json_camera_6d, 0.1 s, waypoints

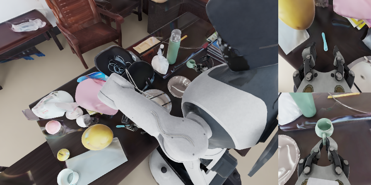R 435 -189 1129, -47 -39 79, 84 -46 27, 9. L -65 189 923, -71 25 66, 17 -85 50, 55. Camera 982, 0 -50 -87
{"right": {"position": [0.435, -0.189, 1.129], "rotation": [-0.259, -0.797, -0.545, 0.844, -0.461, 0.274], "gripper": 0.009}, "left": {"position": [-0.065, 0.189, 0.923], "rotation": [-0.685, -0.464, -0.562, 0.166, -0.851, 0.499], "gripper": 0.055}}

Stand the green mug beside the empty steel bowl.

{"right": {"position": [0.456, -0.158, 1.126], "rotation": [-0.320, -0.764, -0.561, 0.768, -0.555, 0.318], "gripper": 0.000}, "left": {"position": [-0.065, 0.189, 0.923], "rotation": [-0.686, -0.462, -0.562, 0.164, -0.851, 0.499], "gripper": 0.055}}
